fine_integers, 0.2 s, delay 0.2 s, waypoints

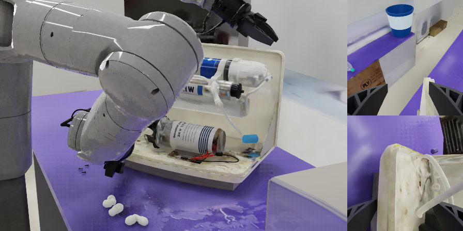R 280 -2 61, 48 76 -45, 43 24 87, 62. L 638 -55 315, 54 -66 -53, -79 -62 -3, 58. Camera -54 -954 468, 41 86 -31, 90 -43 1
28012,-176,6073,9825,23338,15445,6173,63839,-5524,31508,21908,-10817,12313,5792

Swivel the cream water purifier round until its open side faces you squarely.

27560,-710,4782,9875,23652,15048,6022,62851,-5131,28719,22295,-10871,11527,5838
